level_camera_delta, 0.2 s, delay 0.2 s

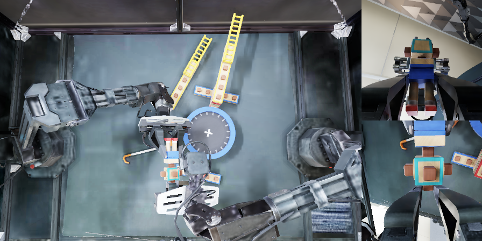R -27 630 -94, -40 89 24, 91 41 3, 13. L -30 636 -18, 20 -42 -89, 91 42 0, 30. Camera 853, -1 99 11, 100 1 0

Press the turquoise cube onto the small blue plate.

R496499513502501502487 L498504492501503501470
